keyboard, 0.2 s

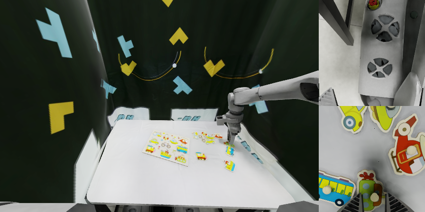R 514 568 480, 20 98 -8, 32 1 95, 30. L -192 749 0, 1 97 24, 99 -4 13, 119. Base. Camera 598, 1 51 86, 100 -1 0

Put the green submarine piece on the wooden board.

R> f3
